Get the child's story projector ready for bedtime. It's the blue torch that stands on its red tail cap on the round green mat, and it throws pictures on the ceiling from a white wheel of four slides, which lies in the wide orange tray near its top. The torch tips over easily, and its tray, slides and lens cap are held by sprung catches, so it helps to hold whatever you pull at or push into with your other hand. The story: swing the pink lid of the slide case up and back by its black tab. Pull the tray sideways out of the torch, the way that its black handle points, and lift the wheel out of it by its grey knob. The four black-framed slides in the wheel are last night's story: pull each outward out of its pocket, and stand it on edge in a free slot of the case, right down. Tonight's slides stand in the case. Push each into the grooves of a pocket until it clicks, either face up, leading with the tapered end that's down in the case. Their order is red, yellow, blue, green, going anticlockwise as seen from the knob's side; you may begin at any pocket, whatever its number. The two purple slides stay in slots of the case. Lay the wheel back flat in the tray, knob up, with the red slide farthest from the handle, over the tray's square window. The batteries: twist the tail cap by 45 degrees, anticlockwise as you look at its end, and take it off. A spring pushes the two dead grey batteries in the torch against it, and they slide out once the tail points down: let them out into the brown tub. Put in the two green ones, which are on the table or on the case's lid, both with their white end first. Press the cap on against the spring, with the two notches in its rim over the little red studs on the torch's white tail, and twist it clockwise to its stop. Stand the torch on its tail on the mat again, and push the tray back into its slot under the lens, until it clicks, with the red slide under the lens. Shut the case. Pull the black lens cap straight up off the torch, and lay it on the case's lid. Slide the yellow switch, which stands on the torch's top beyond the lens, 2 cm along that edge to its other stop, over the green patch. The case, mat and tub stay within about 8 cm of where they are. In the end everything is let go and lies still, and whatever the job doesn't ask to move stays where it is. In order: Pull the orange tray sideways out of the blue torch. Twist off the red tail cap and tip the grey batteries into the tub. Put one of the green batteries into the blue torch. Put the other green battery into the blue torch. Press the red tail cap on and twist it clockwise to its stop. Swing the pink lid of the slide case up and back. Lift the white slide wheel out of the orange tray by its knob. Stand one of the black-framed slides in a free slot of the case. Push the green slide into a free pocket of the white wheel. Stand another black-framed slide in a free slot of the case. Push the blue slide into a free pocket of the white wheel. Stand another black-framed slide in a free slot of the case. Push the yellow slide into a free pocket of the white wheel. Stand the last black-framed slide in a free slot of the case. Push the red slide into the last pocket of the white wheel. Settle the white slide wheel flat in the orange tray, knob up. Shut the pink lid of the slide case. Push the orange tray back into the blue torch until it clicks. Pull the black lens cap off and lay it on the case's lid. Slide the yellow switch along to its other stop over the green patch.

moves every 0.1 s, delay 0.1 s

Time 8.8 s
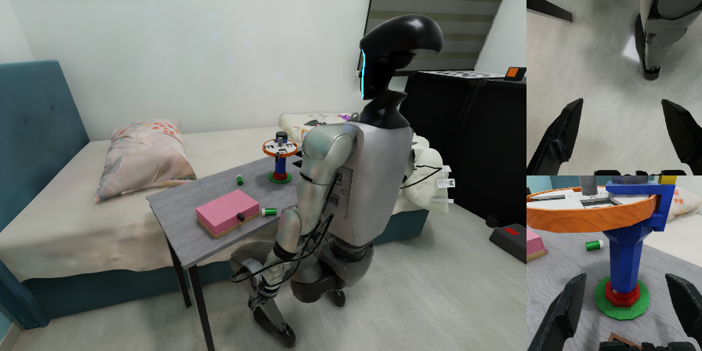C529 R528594451402508518518497598080e611588419 L497677360482597513580507560080e518587354

R497492501
R497492501
R497492501
R497492502
R498493501
R499496500
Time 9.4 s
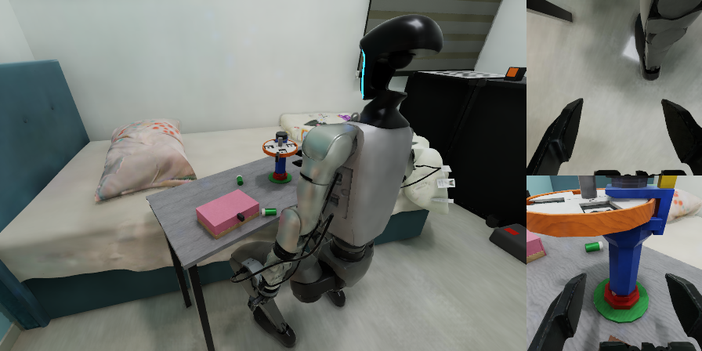C529 R527593451402507518518496598080e611588419 L497677360482597513580507560080e518587354

R499496500
R499496500
R499496500
R499497500
R499497500
R499497500
R499497500
R499497500
R499497500
R499497500
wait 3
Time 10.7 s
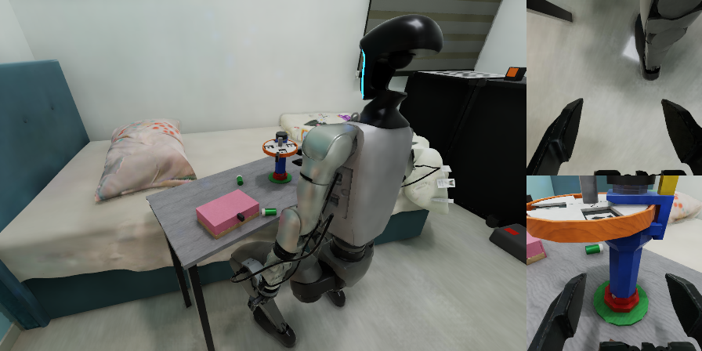C529 R527592451402506518517496598080e611588419 L497677360482598513580507560080e519587353

hold
L500500499500499500500e500500499
L501500496500496498500e502500496
L503500491501491497500e503500492
L504499487502485495500e505500487
L505498485504480494500e507499483
L505495487507476492500e507498480
L507492489510473490500e508497478
